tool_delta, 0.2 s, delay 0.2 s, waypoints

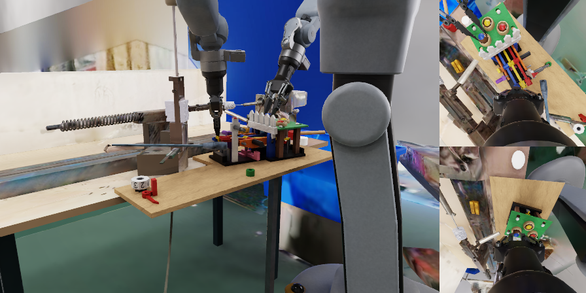R 158 169 1094, -38 86 -35, 70 2 -71, 25. L -6 215 995, 5 99 9, -3 9 -100, 0. Camera 307, 0 25 97, 100 0 0

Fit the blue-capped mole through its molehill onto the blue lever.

R501501499517500528475 L500501500501500500500
